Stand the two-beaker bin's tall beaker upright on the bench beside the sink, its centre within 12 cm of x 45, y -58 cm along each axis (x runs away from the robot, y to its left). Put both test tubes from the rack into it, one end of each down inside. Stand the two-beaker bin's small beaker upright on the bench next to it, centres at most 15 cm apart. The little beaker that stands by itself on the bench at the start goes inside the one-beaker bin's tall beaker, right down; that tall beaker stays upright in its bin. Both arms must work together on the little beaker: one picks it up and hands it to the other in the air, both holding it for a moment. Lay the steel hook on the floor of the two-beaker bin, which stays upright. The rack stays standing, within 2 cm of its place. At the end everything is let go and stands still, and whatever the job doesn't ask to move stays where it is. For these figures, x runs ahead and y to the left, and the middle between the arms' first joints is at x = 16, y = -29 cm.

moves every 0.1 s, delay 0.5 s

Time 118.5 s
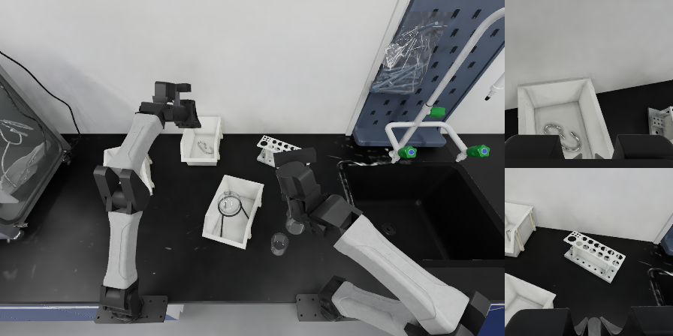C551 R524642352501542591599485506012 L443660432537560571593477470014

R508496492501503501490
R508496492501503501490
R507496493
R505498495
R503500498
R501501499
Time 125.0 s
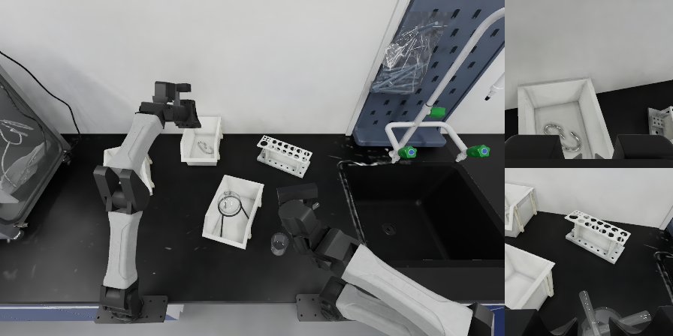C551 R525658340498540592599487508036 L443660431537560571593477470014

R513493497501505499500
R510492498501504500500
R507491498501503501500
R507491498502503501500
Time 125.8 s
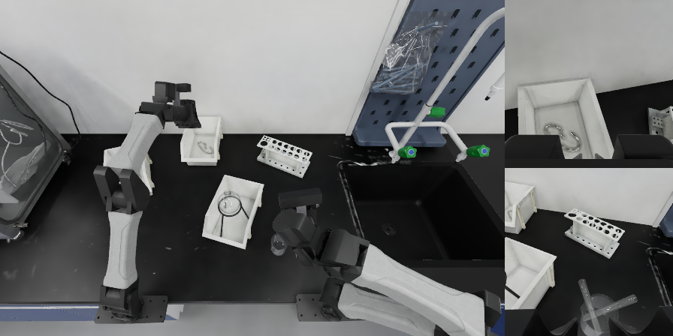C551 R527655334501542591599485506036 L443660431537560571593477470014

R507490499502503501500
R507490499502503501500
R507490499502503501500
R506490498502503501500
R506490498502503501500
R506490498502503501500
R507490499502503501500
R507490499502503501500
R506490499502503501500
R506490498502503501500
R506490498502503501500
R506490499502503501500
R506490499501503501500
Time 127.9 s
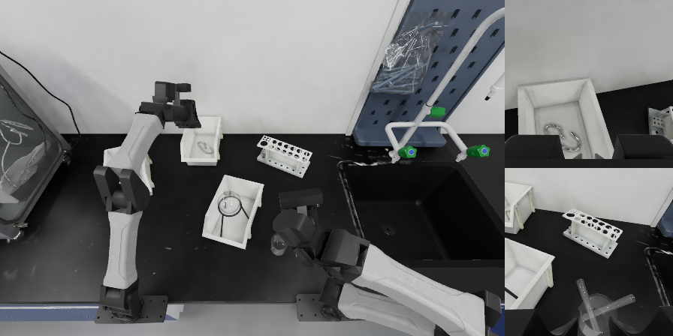C551 R527655334502542591599485505036 L443660431537560571593477470014

R504491498
R504491498
R504491498
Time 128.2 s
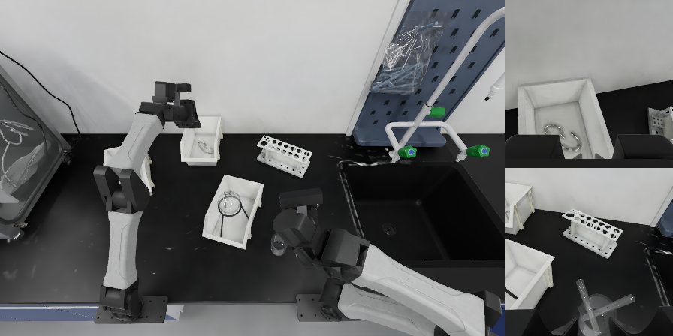C551 R527655334502541591599485505036 L443660431537560571593477470014

done
